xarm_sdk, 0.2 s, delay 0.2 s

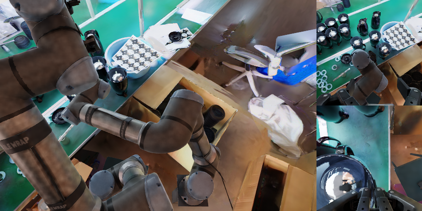R 427 377 224, 12 16 -98, -62 -76 -20, 6. L 333 248 653, 45 20 -87, 42 -91 1, 88. Camera -100 -11 1082, 51 -2 -86, 1 -100 2
right.set_servo_cartesian([427.2, 377.5, 224.2, -168.6, 0.5, -38.9])
right.set_gripper_position(58)
left.set_servo_cartesian([332.7, 247.6, 652.6, 179.6, -29.2, 24.9])
left.set_gripper_position(850)

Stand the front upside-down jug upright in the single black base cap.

right.set_servo_cartesian([433.3, 312.0, 243.9, -145.3, 0.1, -20.2])
right.set_gripper_position(2)
left.set_servo_cartesian([352.4, 267.5, 610.9, 172.0, -12.9, 17.6])
